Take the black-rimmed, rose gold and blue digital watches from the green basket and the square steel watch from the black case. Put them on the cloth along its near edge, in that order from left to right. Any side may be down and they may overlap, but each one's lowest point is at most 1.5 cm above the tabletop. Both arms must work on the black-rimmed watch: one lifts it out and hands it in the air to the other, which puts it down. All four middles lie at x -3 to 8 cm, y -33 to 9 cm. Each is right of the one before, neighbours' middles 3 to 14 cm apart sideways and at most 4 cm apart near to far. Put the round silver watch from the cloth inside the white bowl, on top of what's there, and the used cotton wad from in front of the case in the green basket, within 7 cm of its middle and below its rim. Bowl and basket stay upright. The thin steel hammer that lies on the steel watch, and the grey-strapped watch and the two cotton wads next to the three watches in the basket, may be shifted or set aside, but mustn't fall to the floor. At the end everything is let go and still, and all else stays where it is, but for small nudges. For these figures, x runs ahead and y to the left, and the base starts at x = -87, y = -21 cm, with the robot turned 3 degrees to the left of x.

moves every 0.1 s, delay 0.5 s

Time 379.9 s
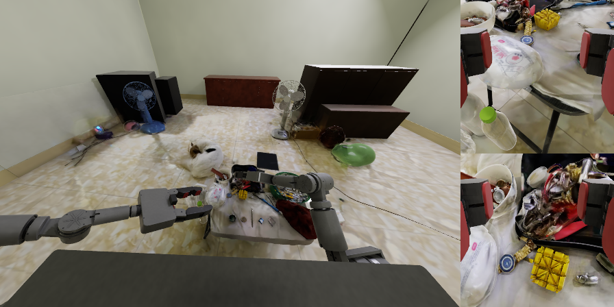C538 R528660396465567565592538509106e587625270 L465655348573550547552505415106e327572270 E500539

hold
hold
R496501503
R492502506
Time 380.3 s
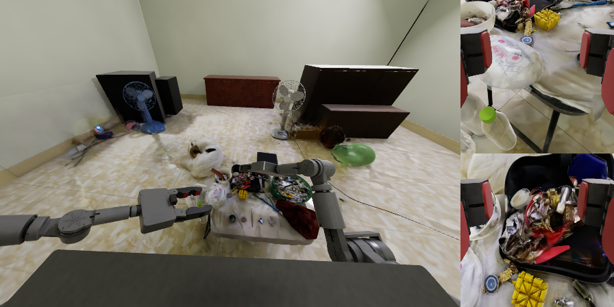C538 R534658406467570564593537508106e588619279 L465655348573550547552505415106e327572270 E500539

R484504512
R475506517
R468507521
R466508524
R472508519
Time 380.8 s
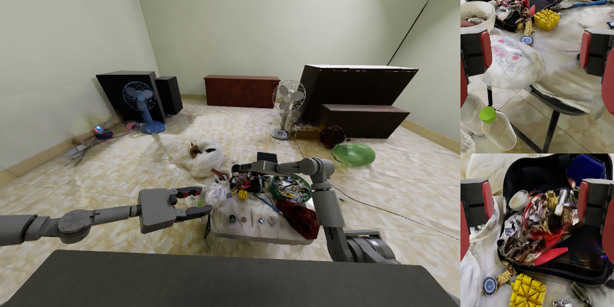C538 R534658407467570564593536508106e588618281 L465655348573550547552505415106e327572270 E500539

R481509514
R491510507
R498509502
R500506500
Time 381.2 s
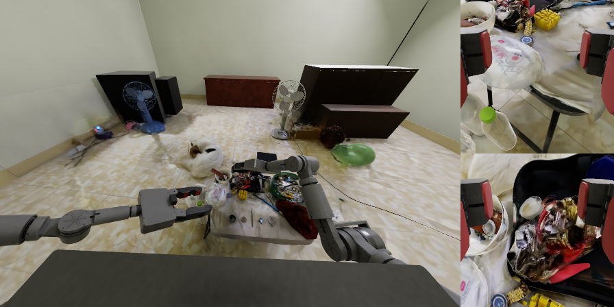C538 R524662415467570563593536508106e583613284 L465655348573550547552505415106e327572270 E500539

hold
hold
hold
hold
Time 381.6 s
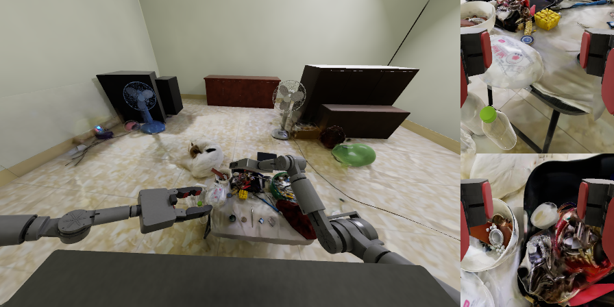C538 R517666420467569564593536508106e579609287 L465655348573550547552505415106e327572270 E500539

R500501500
R500503500
R500503500
R500503500
R500504500
R500503500
R500503500
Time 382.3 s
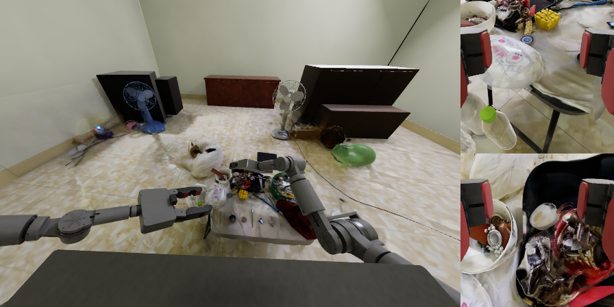C538 R517667420467569564593536508106e579609287 L465655348573550547552505415106e327572270 E500539

R500504500
R500503500
R500503500e505500502
R499503500e506500502
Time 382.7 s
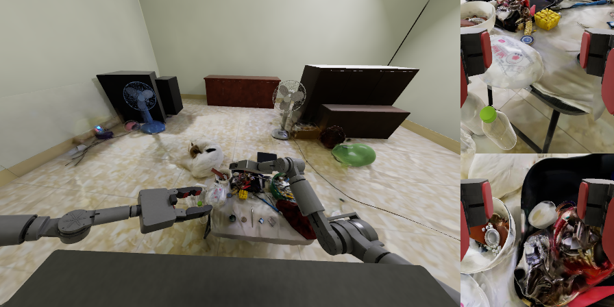C538 R517669420467569564593536508106e579610287 L465655348573550547552505415106e327572270 E500539

R500503500
R500503501
R500503501
R500503500
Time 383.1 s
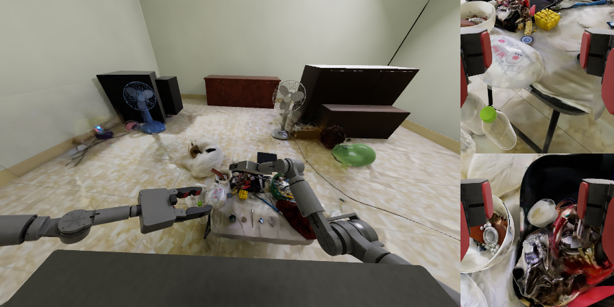C538 R517670420467569564593536509106e579610286 L465655348573550547552505415106e327572270 E500539

R500503500
R500503500
R500503500
hold
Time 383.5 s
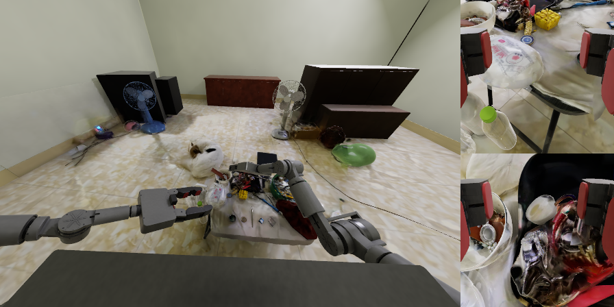C538 R517672419467570564593536509106e580611287 L465655348573550547552505415106e327572270 E500539

hold
hold
hold
R502500501499500505500
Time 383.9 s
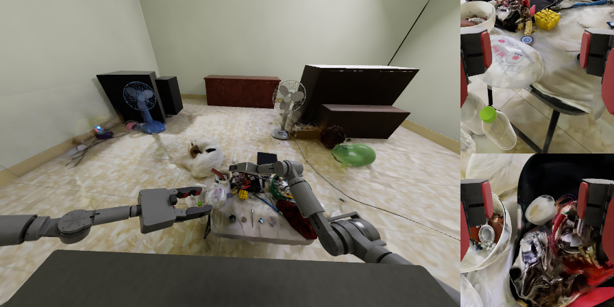C538 R517673420467569564593536509106e581611287 L465655348573550547552505415106e327572270 E500539

R503499501499500510500
R502502500499500507500
R502505499
R500500500
R500500500
hold
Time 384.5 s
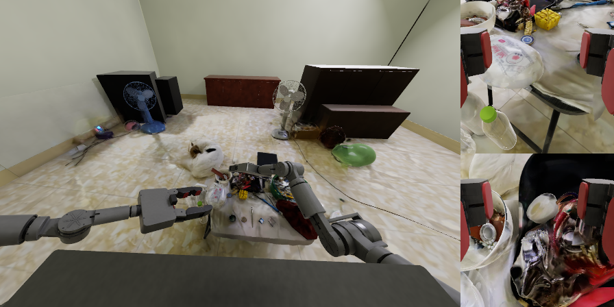C538 R516674420463568563591540509106e582611286 L465655348573550547552505415106e327572270 E500539

hold
R500500500
R500502500
R501503500
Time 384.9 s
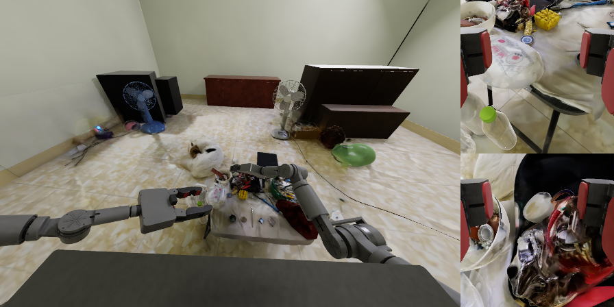C538 R518675420461567563589544508106e584613285 L465655348573550547552505415106e327572270 E500539

R501502500
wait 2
R501501499
R502501499500502500500
R504500499500505500500
R506500499500506500500
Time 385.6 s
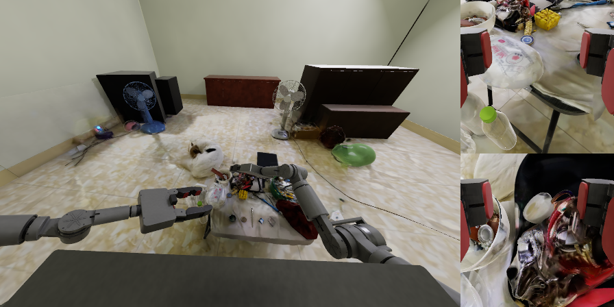C538 R518675420461567563589544509106e584613285 L465655348573550547552505415106e327572270 E500539

R506500498500507499500
R507500497500508499500
R507502496500507500500
R507501497500507500500
R507501497500507500500
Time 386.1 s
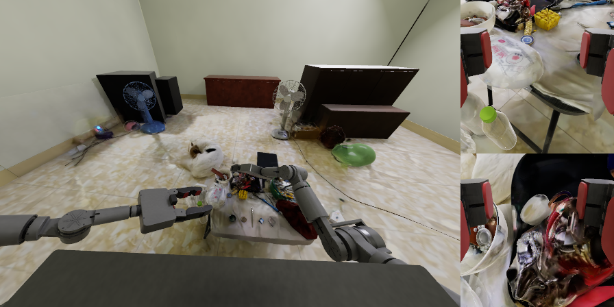C538 R519675420464566565589545504106e583614283 L465655348573550547552505415106e327572270 E500539

R506500496500507500500e500503497
R505501496499505500500e503502499
R503501498
hold
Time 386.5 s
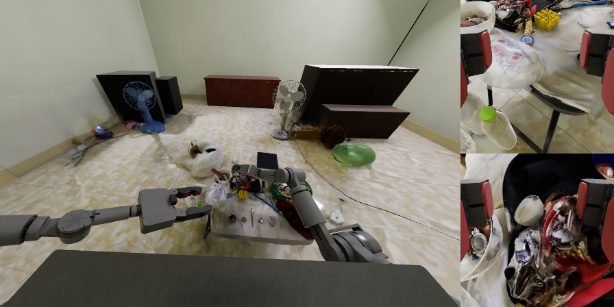C538 R522675419471567569589545495106e580616280 L465655348573550547552505415106e327572270 E500539

hold
hold
hold
R500495500
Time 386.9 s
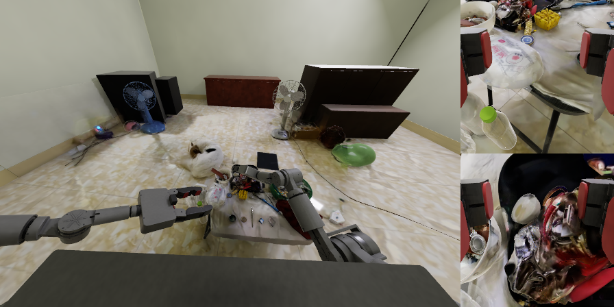C538 R523675417476567571589544488106e579618278 L465655348573550547552505415106e327572270 E500539

R501490500
R501486500
R500482500
R499475500
R499471500
R499475501
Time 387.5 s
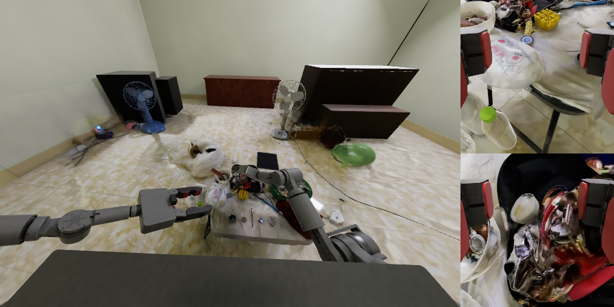C538 R523675417476567570589544488106e579617279 L465655348573550547552505415106e327572270 E500539

R500484500
R500492500
R500497500
hold
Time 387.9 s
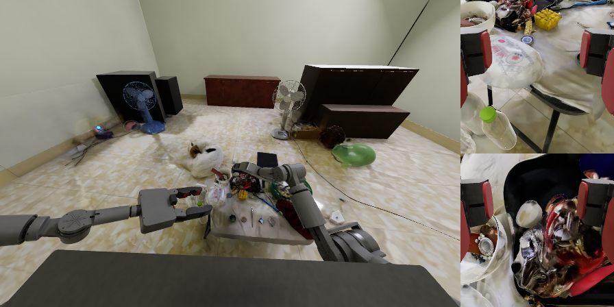C538 R524667416477568570589544487106e579616280 L465655348573550547552505415106e327572270 E500539

hold
hold
R503499504501500499500
R507499508
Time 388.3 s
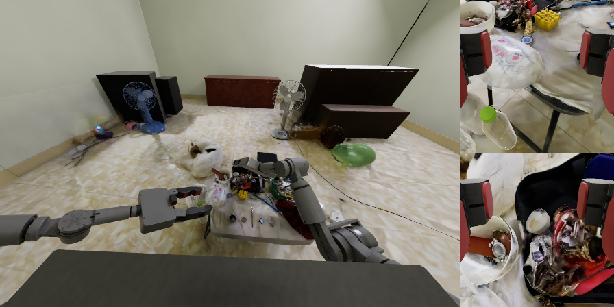C538 R524661417477567570589544487106e579614282 L465655348573550547552505415106e327572270 E500539

R516498519502497498500
R523497527503495497500
R532495536504495497500
R535495539505494497500
R534494537504494497500
R529495532503495497500
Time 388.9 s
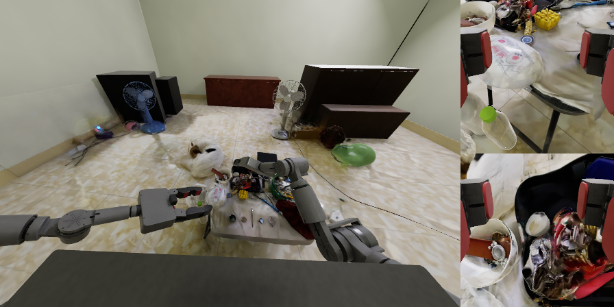C538 R525661419476567570590543489106e580613283 L465655348573550547552505415106e327572270 E500539

R518495523503497498500e504487510
R511496514502498499500e498493504
R504499506
hold
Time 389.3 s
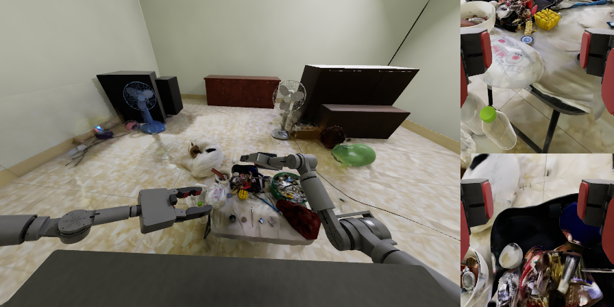C538 R539660433474565572592538499106e588609290 L465655348573550547552505415106e327572270 E500539

hold
hold
R499502497
R498506494
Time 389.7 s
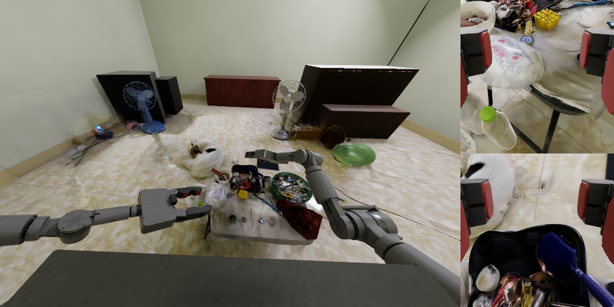C538 R547659441473563573593536504106e592605294 L465655348573550547552505415106e327572270 E500539

R497515489
R496520485
R496521484
R495519485
R497515491e492509488
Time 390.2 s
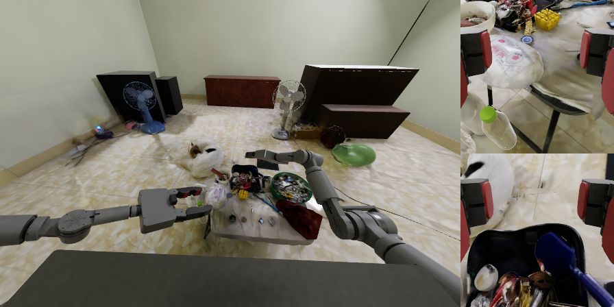C538 R547659441473563573593536504106e592605294 L465655348573550547552505415106e327572270 E500539

R498511496e492504493
R497509498
R499507499
R500504500
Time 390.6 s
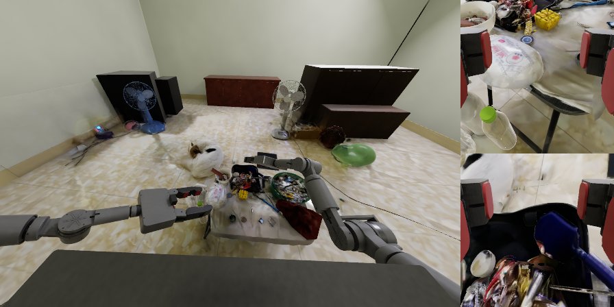C538 R545667435472563573593536504106e591611289 L465655348573550547552505415106e327572270 E500539

hold
hold
hold
hold
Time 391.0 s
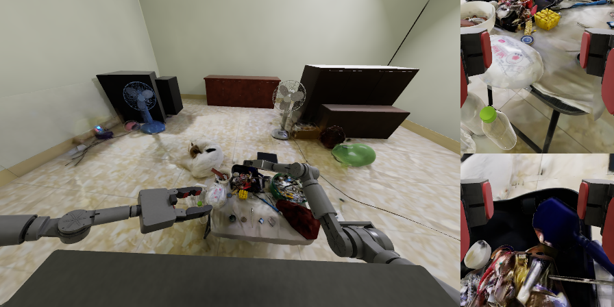C538 R544671433473563573593536504106e589613286 L465655348573550547552505415106e327572270 E500539

R498499499
R497499498
R496500498
R497500499
R497500499
R497500498
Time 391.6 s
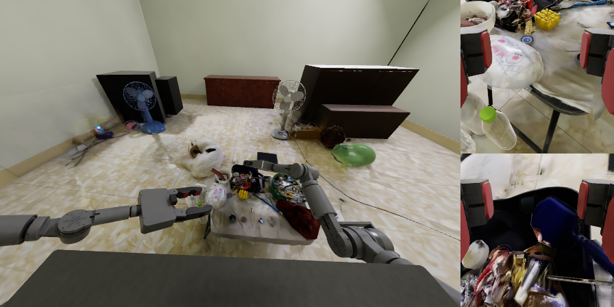C538 R544672433473563573593536504106e589614286 L465655348573550547552505415106e327572270 E500539

R497500498
R496500498
R498500499
R498500499
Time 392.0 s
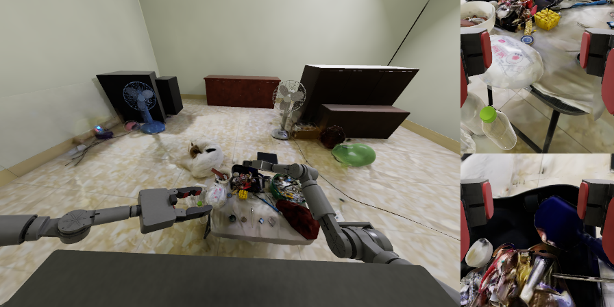C538 R543672433473563573593536504106e588614285 L465655348573550547552505415106e327572270 E500539

R497500498
R496500498
R496500498
R498500499
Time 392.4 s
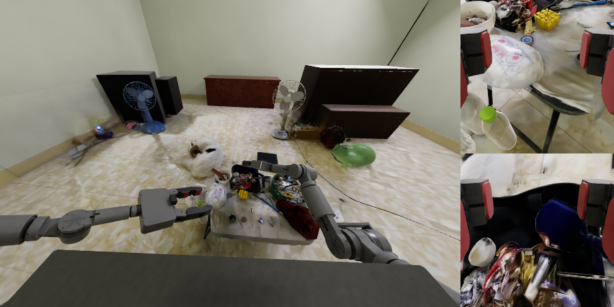C538 R541672432473563573593536504106e587614285 L465655348573550547552505415106e327572270 E500539

R498500499
R497500498
R496500498
R497500499
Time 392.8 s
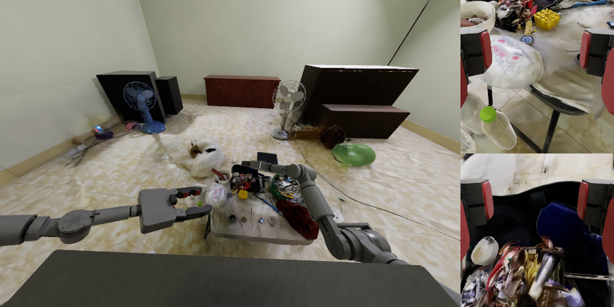C538 R540672432473563573593536504106e587614284 L465655348573550547552505415106e327572270 E500539

hold
hold
hold
hold
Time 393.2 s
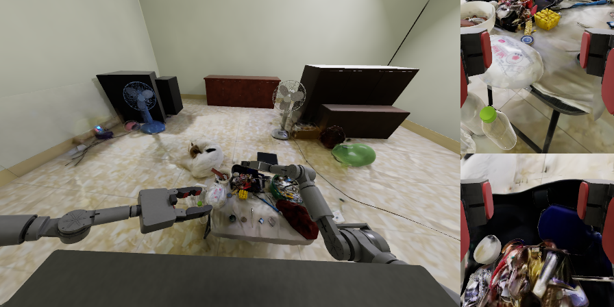C538 R539672431473563573593536504106e586614284 L465655348573550547552505415106e327572270 E500539

R501493501
R501487502
R492488501
R483485501500500501500
R467491498499499502500
R456499496
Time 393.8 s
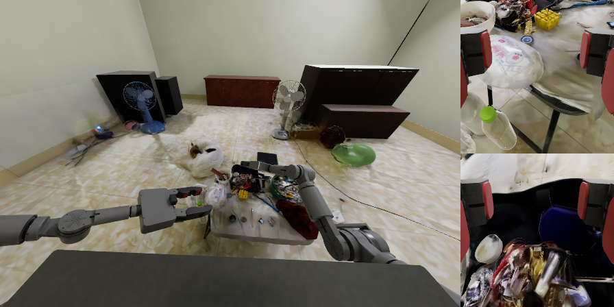C538 R539672431473563573593536504106e585614284 L465655348573550547552505415106e327572270 E500539

R452500495499500502500
R452500495498500502500
R459500497
R467501498500499501500
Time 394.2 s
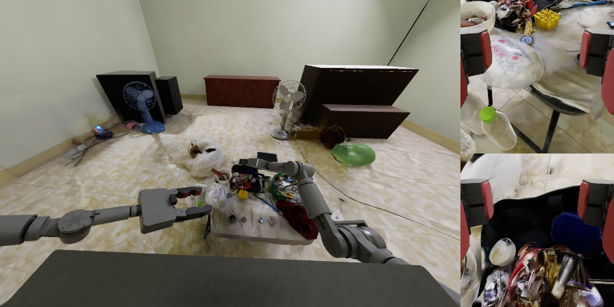C538 R533667431472563573593538504106e583612286 L465655348573550547552505415106e327572270 E500539

R481508498
R492513498
R497512499
R499511500
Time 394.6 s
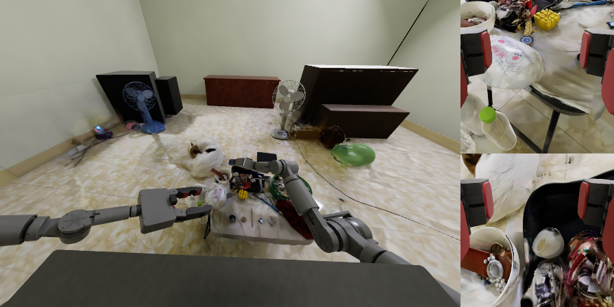C538 R513667430470564571591540503106e574606288 L465655348573550547552505415106e327572270 E500539

R500506500
hold
hold
hold
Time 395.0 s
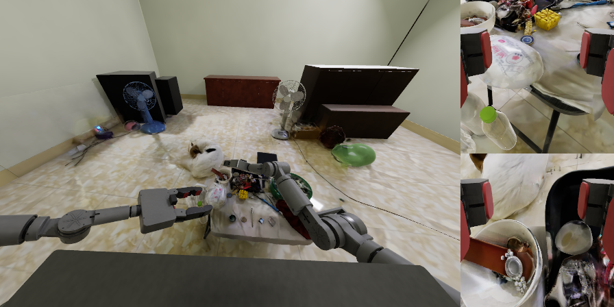C538 R506671429468564571591541504106e571604288 L465655348573550547552505415106e327572270 E500539

R499500499
R498500498
R498500497
R497499497
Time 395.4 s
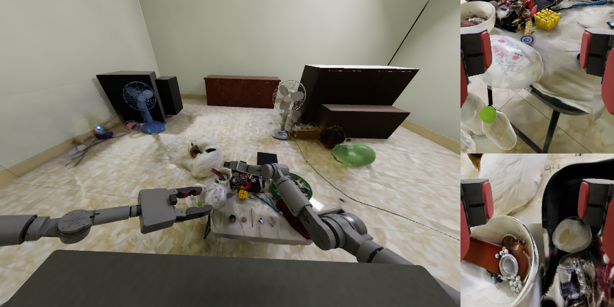C538 R506673429469564570591541504106e571604288 L465655348573550547552505415106e327572270 E500539

R497500497
R497500497
R498500498
R498500498
R498500497
R498500497
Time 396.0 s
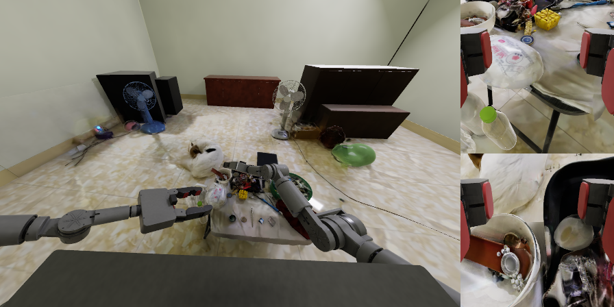C538 R505673428469564571591541504106e571604288 L465655348573550547552505415106e327572270 E500539

R498500498e504501502
Re505500503
hold
hold
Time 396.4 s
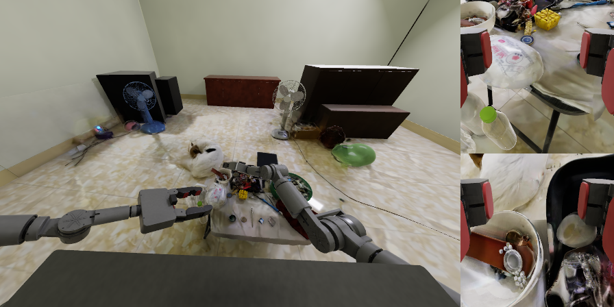C538 R504673428469564571591541504106e570605287 L465655348573550547552505415106e327572270 E500539

hold
hold
R501495500
R501490501
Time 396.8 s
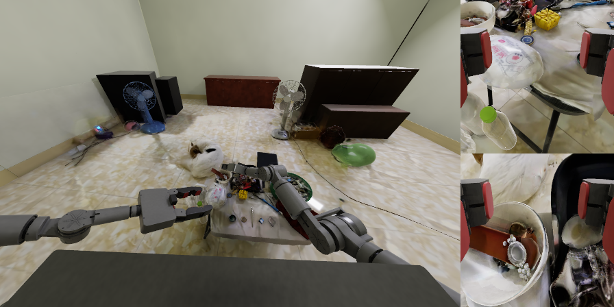C538 R503674426468564570591541504106e571606287 L465655348573550547552505415106e327572270 E500539

R502484500
R503480499
R503471490
R503465482
R499477463
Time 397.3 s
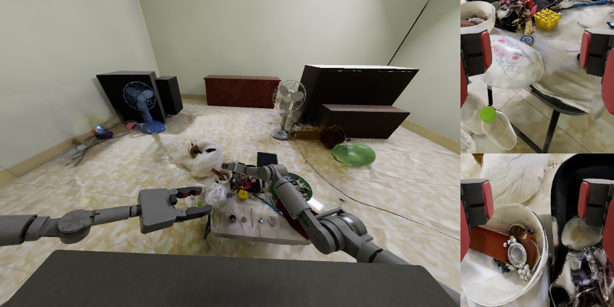C538 R503673426468564570591541504106e571606287 L465655348573550547552505415106e327572270 E500539

R495494445
R492499439
R491507435
R492505437
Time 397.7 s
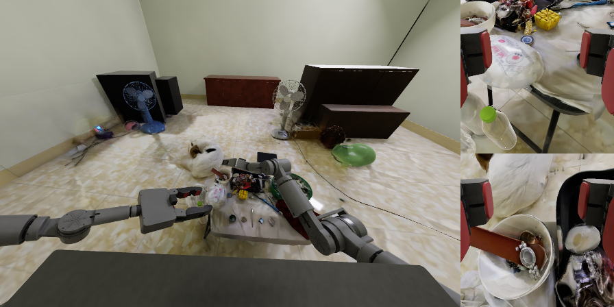C538 R504662424469563571591540504106e571608285 L465655348573550547552505415106e327572270 E500539

R492507436e504521458
R495517446499494500500e520522470
R498524457499489500500
R501521472499492500500
